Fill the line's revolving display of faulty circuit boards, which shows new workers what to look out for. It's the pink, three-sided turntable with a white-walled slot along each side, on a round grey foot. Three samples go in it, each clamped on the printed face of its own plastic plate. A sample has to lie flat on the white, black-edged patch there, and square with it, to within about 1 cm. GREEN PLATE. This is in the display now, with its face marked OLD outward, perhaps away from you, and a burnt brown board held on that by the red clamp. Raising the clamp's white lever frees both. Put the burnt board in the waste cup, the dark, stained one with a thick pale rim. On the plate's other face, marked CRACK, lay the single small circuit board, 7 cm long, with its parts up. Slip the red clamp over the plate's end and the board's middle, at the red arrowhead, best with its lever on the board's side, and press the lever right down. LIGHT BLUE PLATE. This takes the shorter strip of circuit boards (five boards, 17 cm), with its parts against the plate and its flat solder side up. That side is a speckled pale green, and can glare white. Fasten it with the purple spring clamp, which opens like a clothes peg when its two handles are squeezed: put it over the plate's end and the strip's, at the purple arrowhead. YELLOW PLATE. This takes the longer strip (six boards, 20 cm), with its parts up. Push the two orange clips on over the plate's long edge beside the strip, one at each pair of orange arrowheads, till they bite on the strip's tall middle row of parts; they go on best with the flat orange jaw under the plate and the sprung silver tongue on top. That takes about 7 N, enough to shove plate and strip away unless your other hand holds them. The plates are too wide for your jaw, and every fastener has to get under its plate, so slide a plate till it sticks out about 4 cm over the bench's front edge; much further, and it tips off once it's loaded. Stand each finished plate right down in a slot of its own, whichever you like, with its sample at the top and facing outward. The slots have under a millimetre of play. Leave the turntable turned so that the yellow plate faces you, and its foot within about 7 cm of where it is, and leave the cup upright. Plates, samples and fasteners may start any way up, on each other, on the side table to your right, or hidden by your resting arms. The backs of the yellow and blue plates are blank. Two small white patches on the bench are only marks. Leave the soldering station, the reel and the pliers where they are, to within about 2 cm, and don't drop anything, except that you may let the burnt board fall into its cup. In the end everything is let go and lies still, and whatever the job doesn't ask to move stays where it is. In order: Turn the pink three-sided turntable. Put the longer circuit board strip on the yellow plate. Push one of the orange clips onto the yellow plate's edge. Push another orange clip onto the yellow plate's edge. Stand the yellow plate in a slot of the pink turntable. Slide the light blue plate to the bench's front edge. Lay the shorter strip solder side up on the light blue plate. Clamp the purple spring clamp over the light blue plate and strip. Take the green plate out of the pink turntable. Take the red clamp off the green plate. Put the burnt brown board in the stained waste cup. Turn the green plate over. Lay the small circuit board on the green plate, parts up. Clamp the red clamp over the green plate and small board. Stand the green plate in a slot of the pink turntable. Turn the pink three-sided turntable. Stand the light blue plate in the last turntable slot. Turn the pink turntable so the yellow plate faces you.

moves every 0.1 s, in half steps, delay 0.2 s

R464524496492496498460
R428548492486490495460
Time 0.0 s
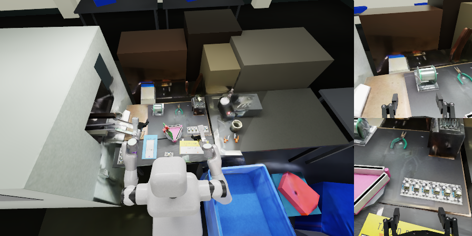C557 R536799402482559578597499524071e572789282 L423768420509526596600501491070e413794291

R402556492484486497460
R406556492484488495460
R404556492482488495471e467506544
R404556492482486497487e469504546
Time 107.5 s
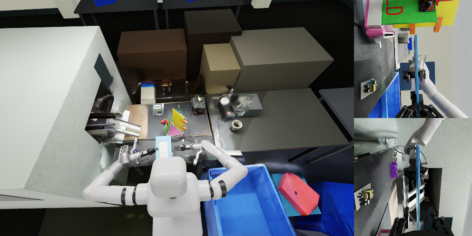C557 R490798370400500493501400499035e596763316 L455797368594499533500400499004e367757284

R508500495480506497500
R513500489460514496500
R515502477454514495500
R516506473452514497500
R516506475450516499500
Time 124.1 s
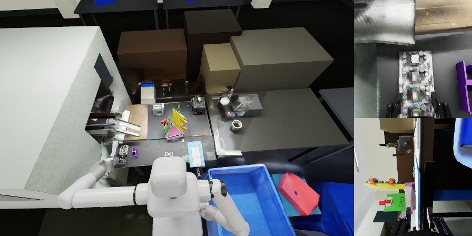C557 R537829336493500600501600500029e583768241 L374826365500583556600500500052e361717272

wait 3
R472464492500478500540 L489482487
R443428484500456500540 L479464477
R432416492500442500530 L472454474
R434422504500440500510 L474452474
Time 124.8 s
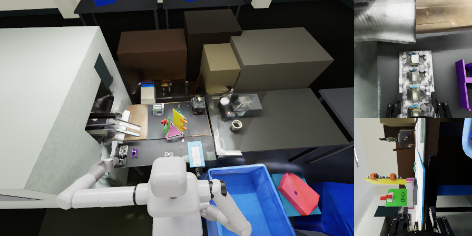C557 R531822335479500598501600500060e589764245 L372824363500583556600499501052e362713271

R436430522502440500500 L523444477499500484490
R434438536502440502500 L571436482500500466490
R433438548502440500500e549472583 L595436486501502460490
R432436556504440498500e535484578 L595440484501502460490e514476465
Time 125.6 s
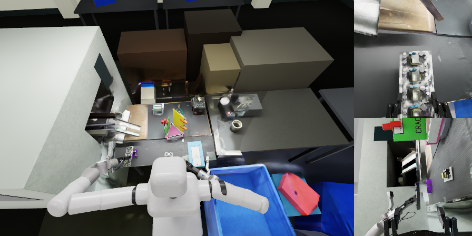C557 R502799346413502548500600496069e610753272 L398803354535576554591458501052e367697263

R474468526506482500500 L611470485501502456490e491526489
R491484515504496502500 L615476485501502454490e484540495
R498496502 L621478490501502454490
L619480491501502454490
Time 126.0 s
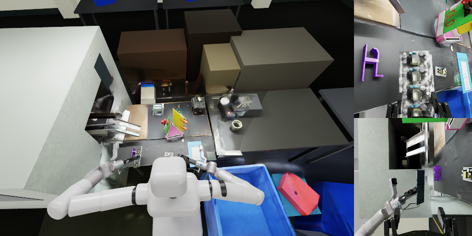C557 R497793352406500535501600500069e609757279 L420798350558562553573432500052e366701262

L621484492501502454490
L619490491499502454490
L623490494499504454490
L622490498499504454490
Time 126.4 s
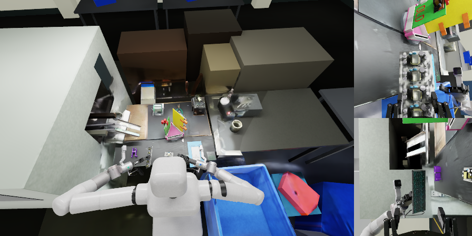C557 R496793352406500535500600500069e609757279 L443795349574541553549413499052e362714267

L618492499499504456490
L614494499497504458490
L594494502498504464490
L576494503500504470490
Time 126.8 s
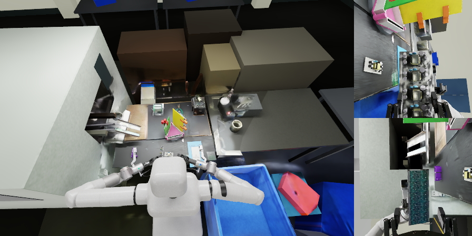C557 R496793352406500535500600500069e609757279 L466794349584518551521402499052e361733275

L566496504500504476490
L566496502500504476490
L540494503499502484490
L516496501498502494490
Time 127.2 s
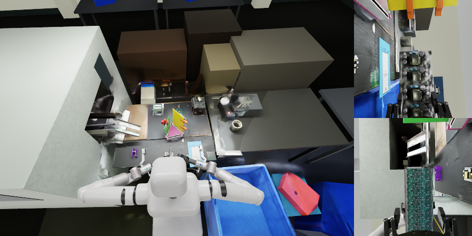C557 R496793352406500535500600500069e609757279 L480793349588502548502400500052e364749280

hold
L500496502
L500496502
L500494502
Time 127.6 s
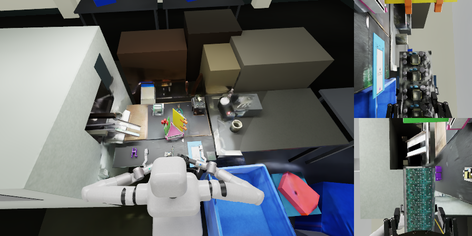C557 R496793352406500535500600500069e609757279 L482794349588501547500400501052e366753282

L500496502
L500496502
hold
hold
hold
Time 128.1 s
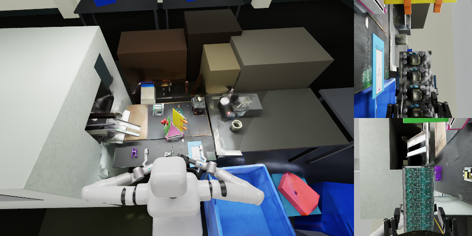C557 R496793352406500535500600500069e609758279 L482793349588500547500400500052e366753282

hold
R482502507
R467504512
R467500512500502500500
R473500510
R475498508
R477498509
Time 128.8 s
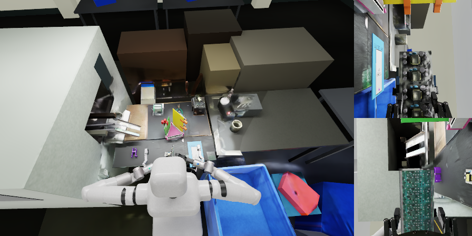C557 R491793354407501536501600500069e606762280 L482793349588500547500400500052e366753282

R486500507
R488502505
R488502505
R486502505
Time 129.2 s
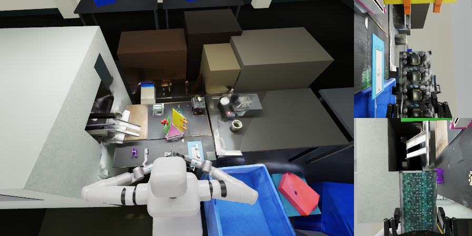C557 R488793355407500536500600500069e604765281 L482793349588500547500400500052e366753282

R486500505
R488502505
R492502505
R496502504500500500460
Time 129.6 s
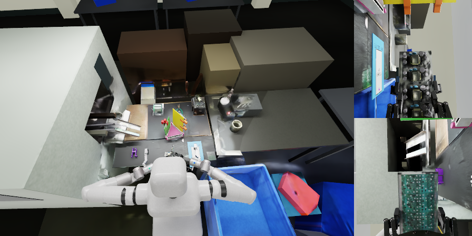C557 R485793356407500536500600500069e603767281 L482793349588500547500400500052e366753282

R498502502500500500460
R498502500500500500460
R498502500500500500460
R500502500500500500460
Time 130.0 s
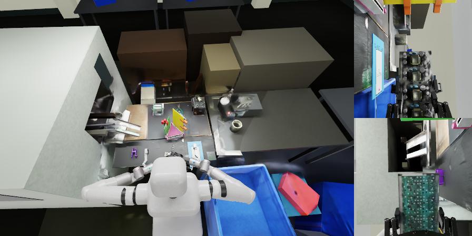C557 R485793356407500536500600500067e602768281 L482793350588500547500400500052e366753282

hold
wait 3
L502498500500500500518
L502498500500500500518
L500500500500500500517
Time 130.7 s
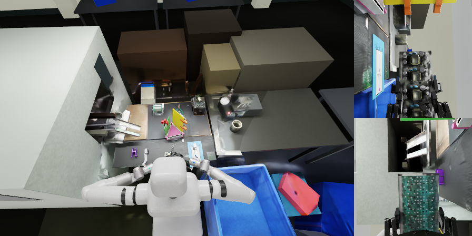C557 R485793356407500536500600500067e602768281 L482793350588500548500400500053e366753282

L498504502500498500505
L498504502
L500504500
L498504500
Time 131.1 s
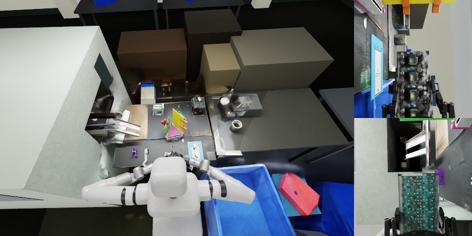C557 R485793356407500536500600500067e602768281 L482792350588499548499400500070e365753282

L477502487
L455502475
L444506468
L444506468
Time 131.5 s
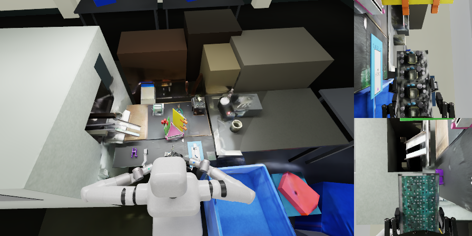C557 R485793356407500536500600500067e602768281 L478792347588499548499400500070e364750280

L465504482
L486504493
hold
hold
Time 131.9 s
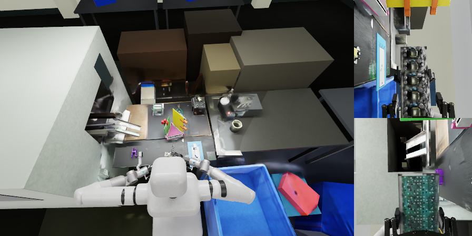C557 R485793356407500536500600500067e603767282 L471793344588499548499400500070e362743277

hold
R520514507498498476490
R541526515497496450490
R553524519500494440490
R551522519502492440490
R549520519502492440490
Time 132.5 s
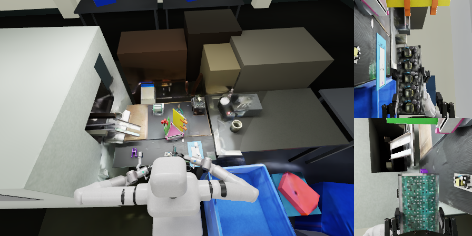C557 R491799358410527533528596496067e607761285 L471793344588499548499400500070e362743277

R551516523502492440490
R549512523502492442490
R547510525504494444490
R547512521503494446490e479524543
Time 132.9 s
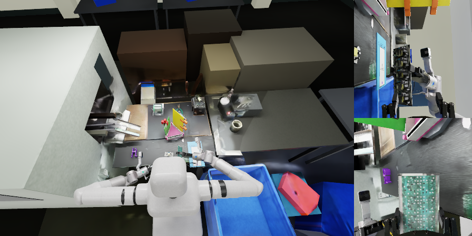C557 R502805360429565527566575497067e609755292 L471793344588500548499400500070e362743277

R549514521503492448490e473528548
R557518524503492446490
R569524524504494442490
R581528525504494444490
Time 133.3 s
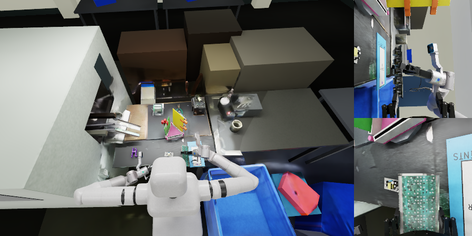C557 R514811363459588525591542501067e606757301 L471793344588500548499400500070e362743277

R589534524503492448490e503458552
R581532519504494460490e515442543
R581520523506496466490
R547508517503500482490
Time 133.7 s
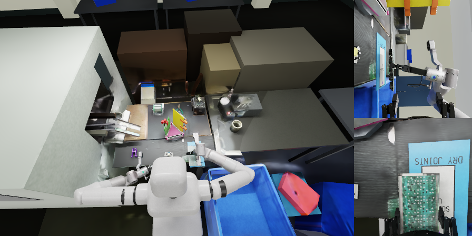C557 R530818365491597524599508507067e605756309 L471793344588500548499400500070e362743277

R517502511502500494490
R506500506
R506502502
R506500502
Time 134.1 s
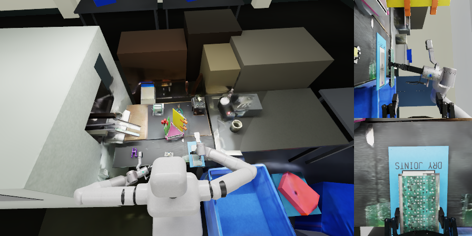C557 R535819367497597526600501508067e606751312 L471793344588500548499400500070e362743277

R506500502
R506500502
hold
hold
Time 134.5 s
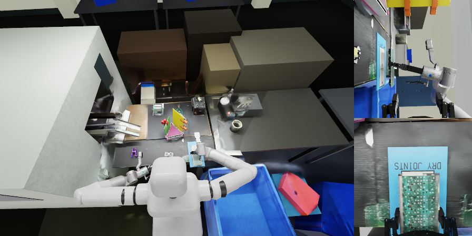C557 R535819367498597526600500508067e606751312 L471793344588500548499400500070e362743277

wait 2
R498512498
R498522496
R495526492
R494522494e499490512
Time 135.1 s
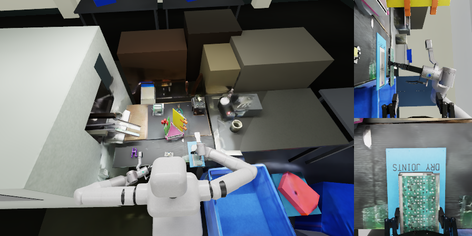C557 R536821368498596527600500508067e606751312 L471793344588500548499400500070e362743277

R494518496500500500490e501486514
R502510504
R500510502
R498514500
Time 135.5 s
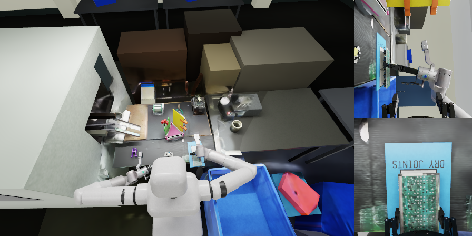C557 R535825367498596527600499508067e606750313 L471793344588500548499400500070e362743277

R496514498
R496508496500500500514e499488510
R496502496e501488510
R498500498
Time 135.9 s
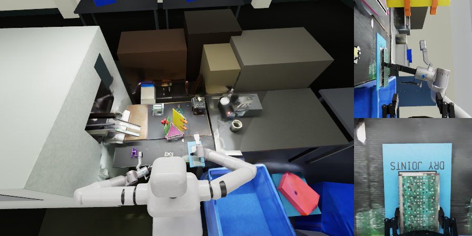C557 R535827367499596527600499507067e606750313 L471793344588500548499400500070e362743277

hold
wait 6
R500488500 L476528531501502522491
R500474500 L450558559501502542491
R502452504 L435556580502502556493
